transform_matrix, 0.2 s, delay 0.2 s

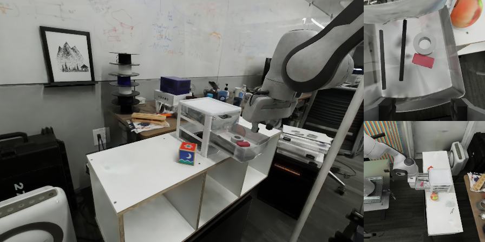R 502 -18 455, 10 1 -99, -18 -98 -3, 58. Camera 268 534 668, 71 -61 -37, -63 -78 7
matrix: 0.979 -0.179 0.101 0.502 -0.180 -0.984 0.008 -0.018 0.098 -0.026 -0.995 0.455; gripper: 0.058

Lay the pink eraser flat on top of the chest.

matrix: 0.963 -0.269 -0.006 0.556 -0.269 -0.963 0.007 -0.025 -0.008 -0.005 -1.000 0.428; gripper: 0.061
